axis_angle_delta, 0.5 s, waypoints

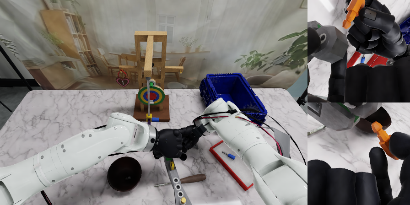R 431 -69 102, -18 97 17, 22 -13 97, 11, tips -9 -146 193, 1 -154 181, -30 -138 94, -13 -137 83, 2 -129 80. L 369 -70 131, 11 7 -99, 26 -97 -4, 25, tips -32 148 186, -21 173 181, -29 139 86, -18 136 76, 1 131 70. Camera 84 -15 708, 68 0 -73, 0 -100 0

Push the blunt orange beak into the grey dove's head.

right position: -0.2 1.0 0.0; rotation: 0.41 0.71 -0.57 5.6; gripper: 0.0; thumb: 0.0 0.0 0.0; index: 0.0 -0.1 0.1
left position: -0.1 0.0 0.0; rotation: -0.43 -0.64 0.64 0.1; gripper: 0.0; thumb: 0.0 0.0 0.0; index: 0.0 0.0 0.0
